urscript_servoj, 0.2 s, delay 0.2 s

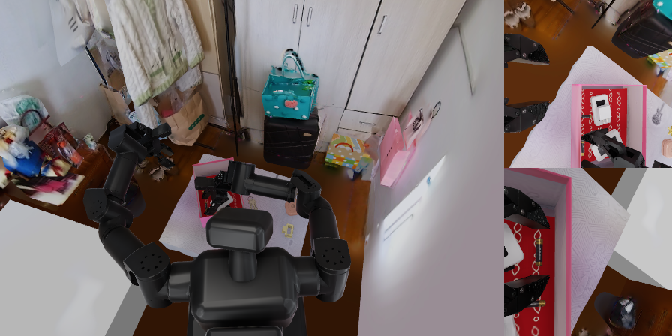R joints -72 -8 88 -78 -34 43 40, 417 175 40, -9 52 -85, 98 18 0, 43. L joints -71 45 -57 -61 3 22 -86, 587 316 170, 8 -42 -90, -98 -19 0, 25. Camera -184 -10 1304, 53 -2 -84, -3 -100 1
servoj([-1.2540, -0.1327, 1.5397, -1.3621, -0.5919, 0.7419, 0.7010]) # right
rq_move(123) # right
servoj([-1.2457, 0.7786, -1.0020, -1.0724, 0.0514, 0.3846, -1.4923]) # left
rq_move(176) # left

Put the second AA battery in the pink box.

servoj([-1.2485, -0.1263, 1.5433, -1.3481, -0.5881, 0.7342, 0.7010]) # right
rq_move(255) # right
rq_move(174) # left
